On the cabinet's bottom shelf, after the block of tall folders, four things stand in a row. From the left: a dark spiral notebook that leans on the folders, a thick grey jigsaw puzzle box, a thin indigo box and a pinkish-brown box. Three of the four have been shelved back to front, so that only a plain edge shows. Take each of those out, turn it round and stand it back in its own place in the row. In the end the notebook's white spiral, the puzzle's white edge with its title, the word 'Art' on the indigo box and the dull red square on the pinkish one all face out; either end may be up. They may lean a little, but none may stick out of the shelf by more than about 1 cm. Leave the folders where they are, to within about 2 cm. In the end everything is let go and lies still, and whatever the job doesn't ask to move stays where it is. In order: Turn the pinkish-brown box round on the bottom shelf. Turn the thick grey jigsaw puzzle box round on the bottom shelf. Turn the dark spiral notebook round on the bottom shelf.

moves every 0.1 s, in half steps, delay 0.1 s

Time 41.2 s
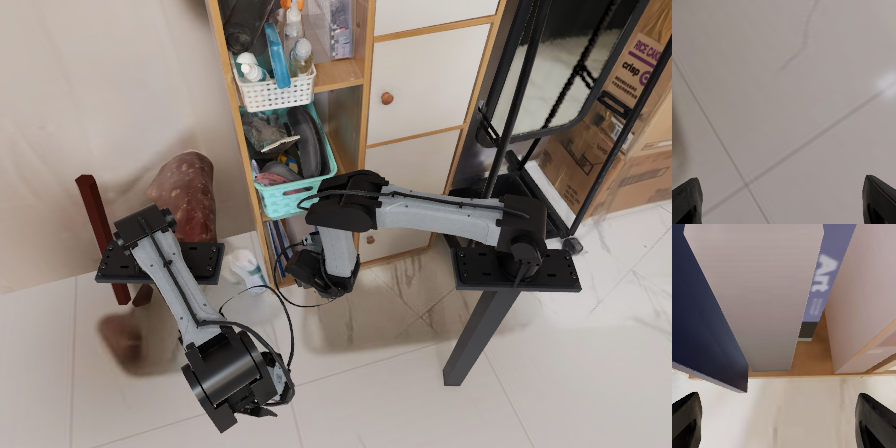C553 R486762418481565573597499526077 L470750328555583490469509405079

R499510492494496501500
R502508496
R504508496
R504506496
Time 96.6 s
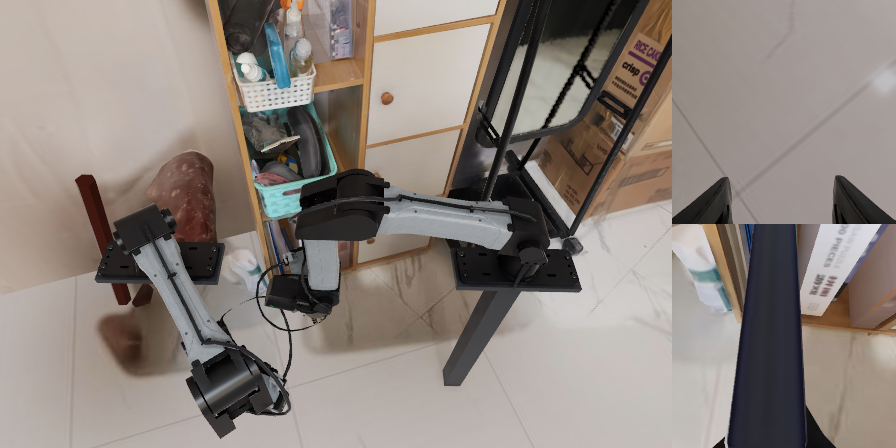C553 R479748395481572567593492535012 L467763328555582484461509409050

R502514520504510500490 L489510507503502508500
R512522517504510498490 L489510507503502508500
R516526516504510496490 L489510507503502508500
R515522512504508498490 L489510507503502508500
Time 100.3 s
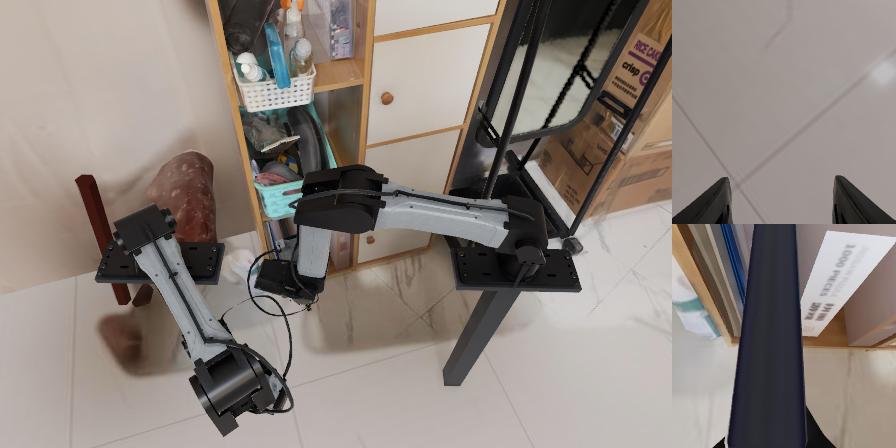C553 R475750405487571569595491528012 L466764329552584484459509409050

R492508521496498500490
R492508523
R490506521
R488506519
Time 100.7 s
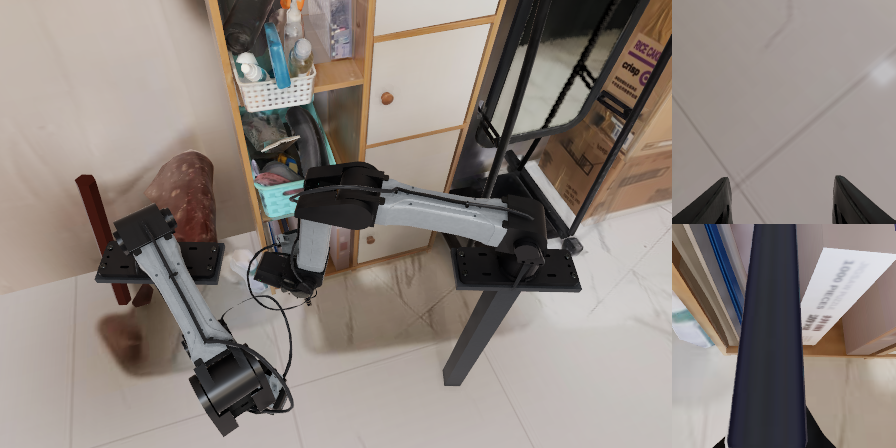C553 R475751410488571569596490527012 L466764329552584484459509409050

R488506519
R489510527504498502490
R490514535512498501490
R491530543520498500490
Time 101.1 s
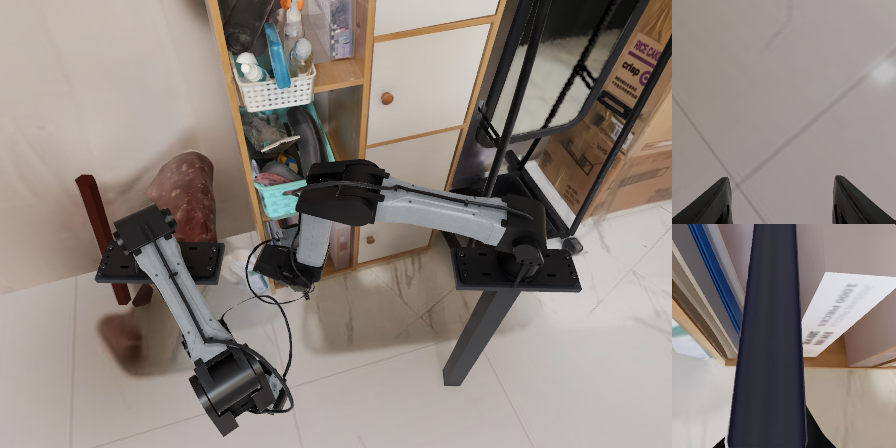C553 R473752414487570570596490527012 L466764329552584484459509409050

R494542551526496499490
R494548551526496501490
R493548547526496501490
R485532550518496502490
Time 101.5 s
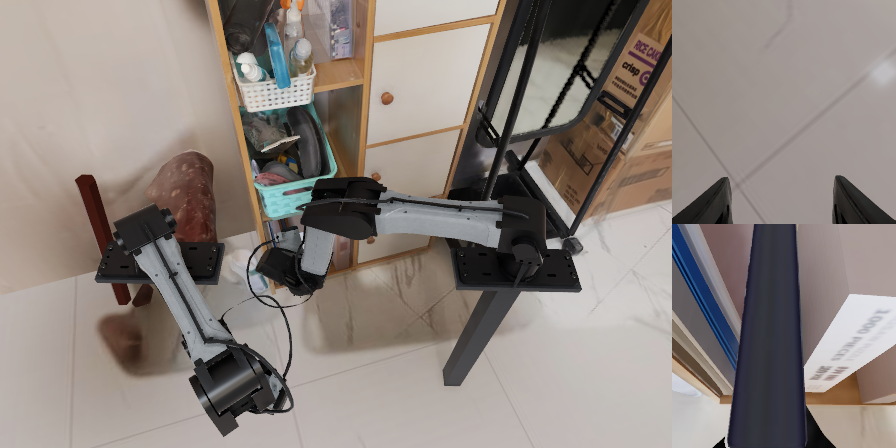C553 R471760422484560578596491527012 L466764329552584484459509409050

R474514553513494505490
R469500550507496505490
R469496544503496506490
R477504525498494504490
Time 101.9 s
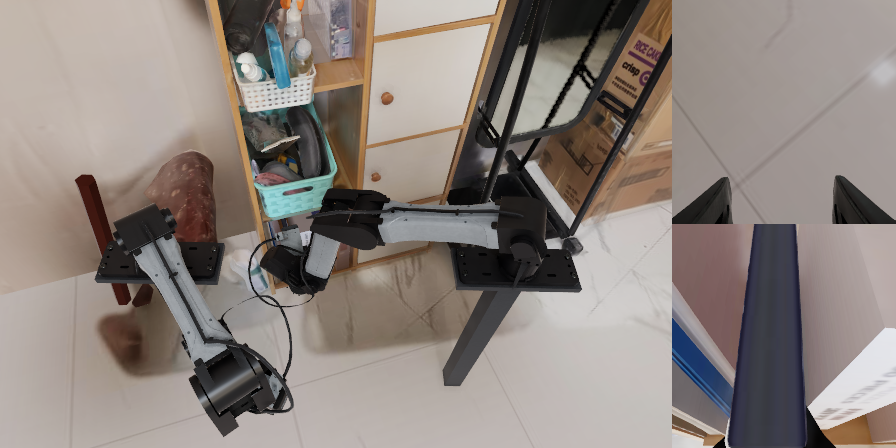C553 R470764430483554583596490527012 L466764329552584484459509409050

R485516508494494501490
R490520499494494499490
R490516497494494501490
R487510495494494505516
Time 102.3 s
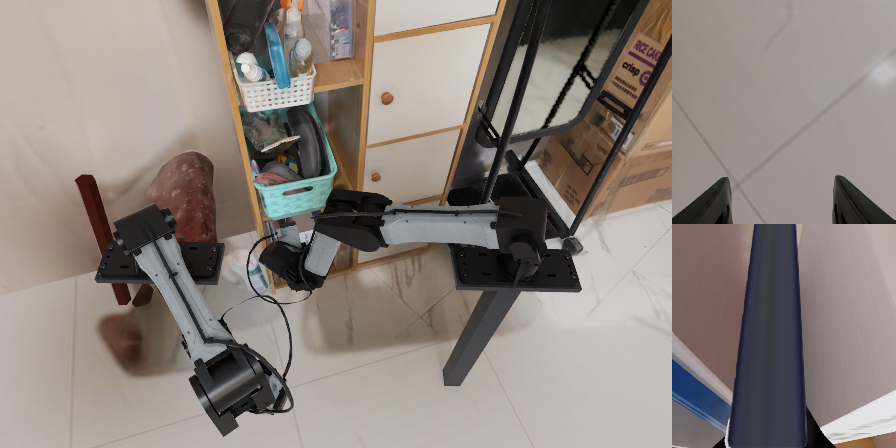C553 R469765432483553583596489527012 L466764329552584484459509409050

R493514491494494503516
R493514491492494503513
R497518488492494503500
R494502466492494505500
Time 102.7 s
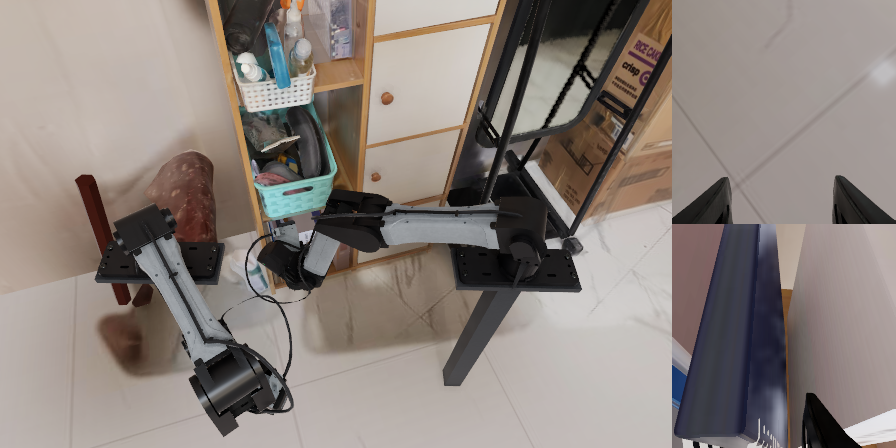C553 R468765433483552584596490526027 L466764329552584484459509409050

R492488447493496509500
R500484432493498507500
R490472427493498513500
R485450421495496513540
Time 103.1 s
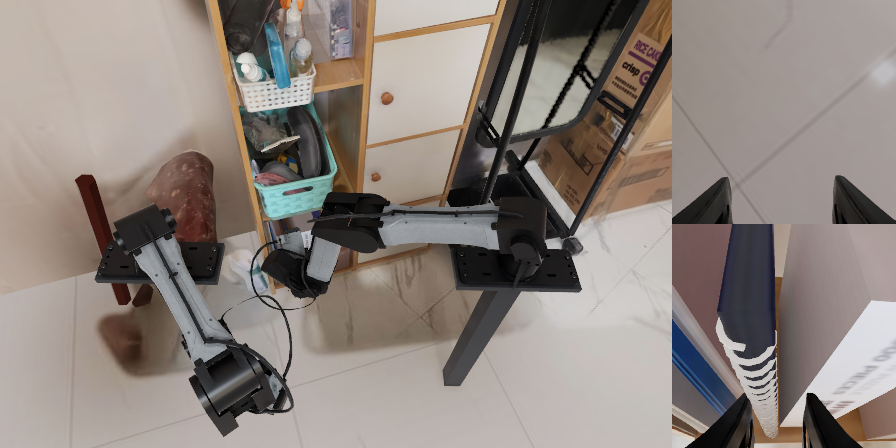C553 R472765427484552584596488525027 L466764329552584484459509409050

R491436415495496511540
R493444422495496509521
R491456439495496511500
R497472456493498509500
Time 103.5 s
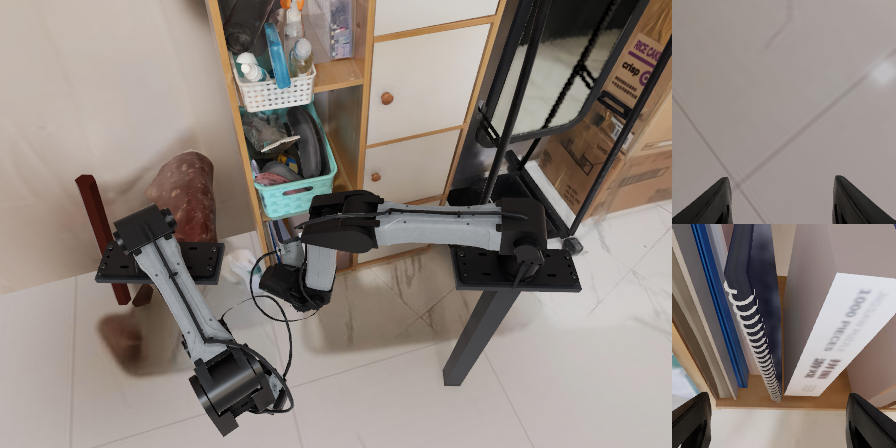C553 R473757415483551584596489527068 L466764329552584484459509409050

R502482466493498507500
R495488472491498507500
R492494481491498505500
R491500489491496505500
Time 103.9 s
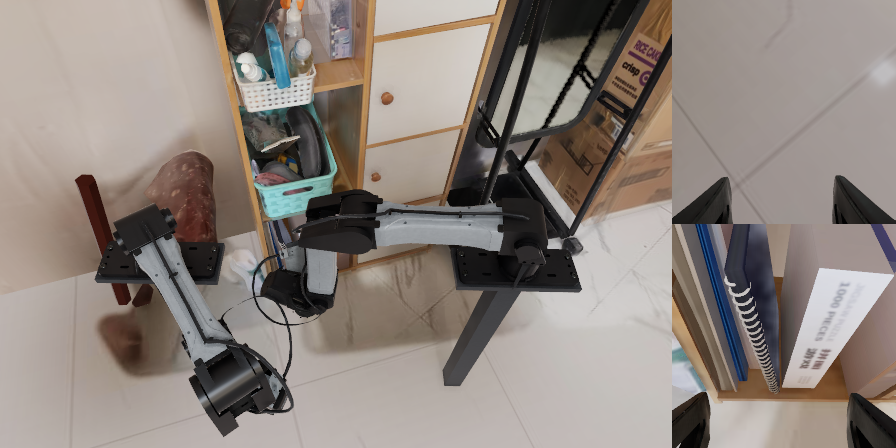C553 R475755412483550585596489525069 L466764329552584484459509409050

R491504493490496503500
R494508497490496503500
R496512498492496503500
R496514496492496501500
R496514496490496501500
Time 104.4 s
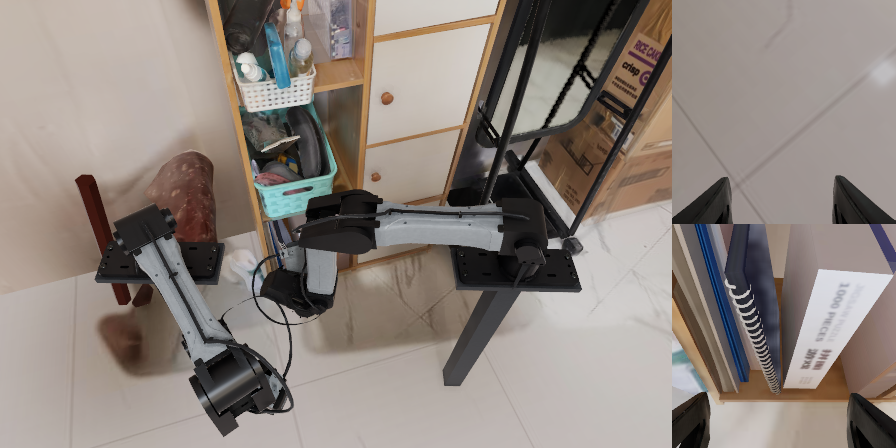C553 R474755412483549585596490525069 L466764329552584484459509409050

R499516494490496499500
R503518492490494499500
R501518492490494499500
R501518490490494499500
R503518490490494499500
R503518490490494499500
R503518490490494497500
R503518490490494497500
R503518490490494497500
R503518490490494499500
R503518490490494499500
R503518492490494497500
R503518492490496497500
R503516492492496499500
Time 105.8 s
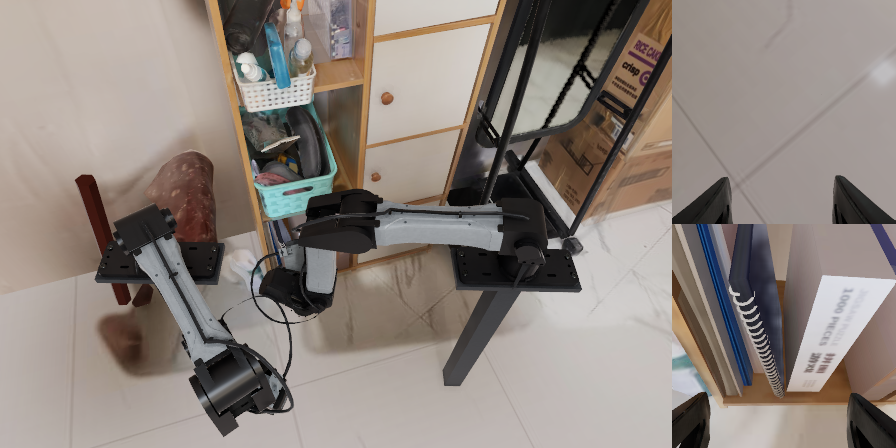C553 R474754413483549585597491524069 L466764329552584484459509409050

R501516490492496499500
R501516492492496499500
R501516492492496499500
R501514492492496499500
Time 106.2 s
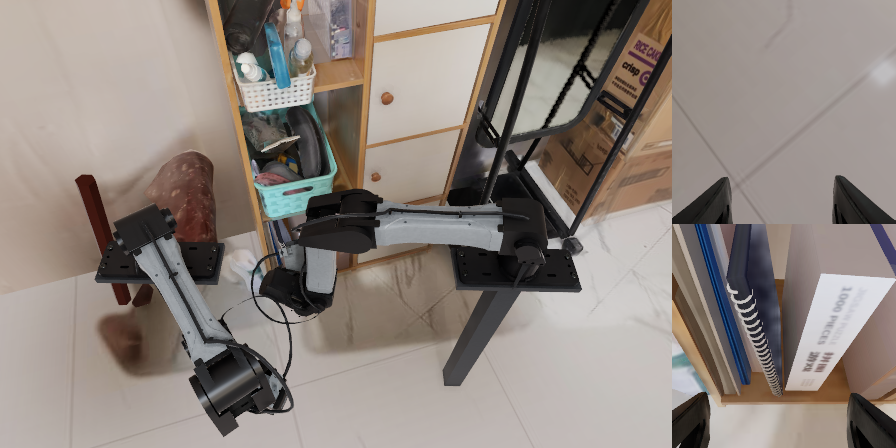C553 R474755413483550585597491524069 L466764329552584484459509409050

R501516492492496501500
R501516492492496501500
R501516492492496499500
R501516492492496499500
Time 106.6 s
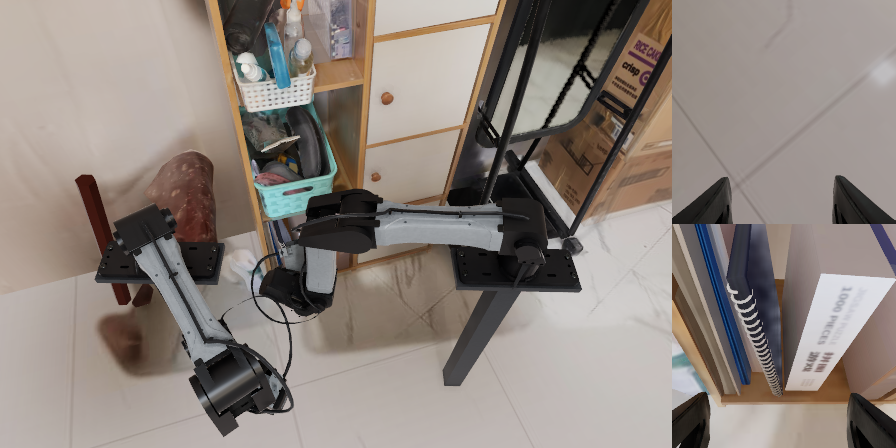C553 R474755413483550585597491524069 L466764329552584484459509409050

done
